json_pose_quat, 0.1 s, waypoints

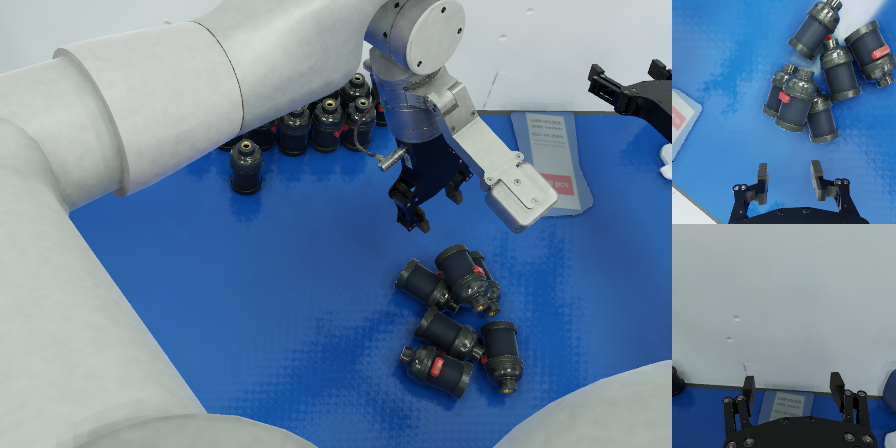R 563 -230 178, 95 13 -28, 14 -99 -1, 71. L 422 5 124, -2 -33 -94, -58 77 -26, 41. Camera 5 209 718, 55 -13 -83, -8 -99 11
{"right": {"position": [0.563, -0.230, 0.178], "rotation": [0.044, -0.799, -0.053, -0.598], "gripper": 0.071}, "left": {"position": [0.422, 0.005, 0.124], "rotation": [0.062, 0.299, -0.939, 0.158], "gripper": 0.041}}

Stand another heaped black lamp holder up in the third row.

{"left": {"position": [0.338, -0.032, 0.115], "rotation": [0.001, 0.143, -0.986, 0.086], "gripper": 0.042}}
